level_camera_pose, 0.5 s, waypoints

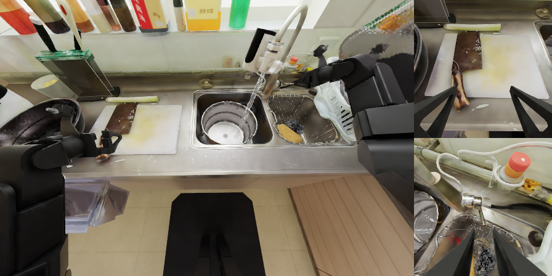R 430 345 500, -28 75 61, 91 0 42, 33. L -354 334 198, -1 71 71, 100 -1 2, 99. Base. Camera 615, -1 86 50, 100 1 0
R608586375472575561591500542033 L412583300499571571600499502099 B500500500

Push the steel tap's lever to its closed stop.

R607591376472575560591500542034 L412583299499571571600499502099
